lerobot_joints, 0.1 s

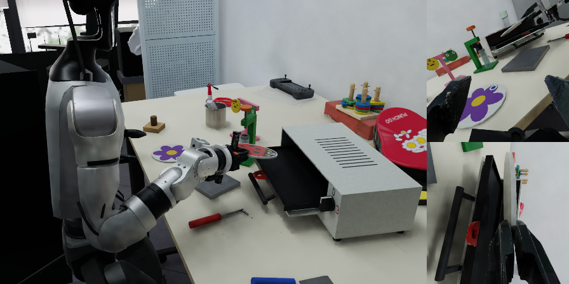R joints -5 -18 15 -29 -71 -6 32, 317 -51 112, 83 50 -24, 21 13 97, 4. L joints 9 70 -64 18 46 -71 91, 111 194 55, 81 -58 12, -50 -78 -39, 81. Camera -17 -776 510, 30 85 -42, 94 -33 0
{"right_j1.pos": -5.2, "right_j2.pos": -17.6, "right_j3.pos": 15.2, "right_j4.pos": -29.2, "right_j5.pos": -71.0, "right_j6.pos": -6.5, "right_j7.pos": 32.4, "right_grip.pos": 5, "left_j1.pos": 8.9, "left_j2.pos": 70.0, "left_j3.pos": -64.3, "left_j4.pos": 18.4, "left_j5.pos": 46.4, "left_j6.pos": -71.2, "left_j7.pos": 91.2, "left_grip.pos": 99}

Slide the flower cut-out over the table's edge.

{"right_j1.pos": -8.2, "right_j2.pos": -19.2, "right_j3.pos": 10.1, "right_j4.pos": -29.1, "right_j5.pos": -68.0, "right_j6.pos": -3.7, "right_j7.pos": 38.1, "right_grip.pos": 0, "left_j1.pos": 21.2, "left_j2.pos": 61.0, "left_j3.pos": -46.8, "left_j4.pos": 26.5, "left_j5.pos": 58.4, "left_j6.pos": -69.8, "left_j7.pos": 91.7, "left_grip.pos": 100}
